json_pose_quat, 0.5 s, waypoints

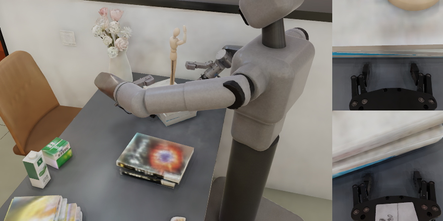R 414 -148 19, 45 55 -70, 77 -63 0, 70. L 470 78 26, -24 -62 -75, -93 36 -1, 70. Camera -317 921 892, 50 -62 -60, -78 -63 0
{"right": {"position": [0.414, -0.148, 0.019], "rotation": [0.165, -0.834, -0.395, -0.347], "gripper": 0.070}, "left": {"position": [0.470, 0.078, 0.026], "rotation": [0.292, 0.528, -0.771, 0.204], "gripper": 0.070}}

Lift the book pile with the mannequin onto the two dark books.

{"right": {"position": [0.419, -0.138, 0.016], "rotation": [0.165, -0.836, -0.396, -0.343]}, "left": {"position": [0.465, 0.067, 0.022], "rotation": [0.292, 0.526, -0.774, 0.199]}}
